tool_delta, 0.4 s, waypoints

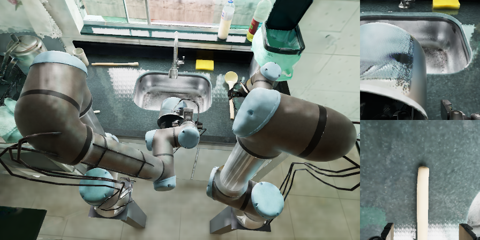R 317 879 665, -15 95 27, -98 -18 7, 85. L 51 888 531, 3 75 66, 100 0 -4, 40. Camera 968, 2 85 52, 100 -2 0

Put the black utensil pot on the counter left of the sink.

R500499500500500500501 L499498502501500500496
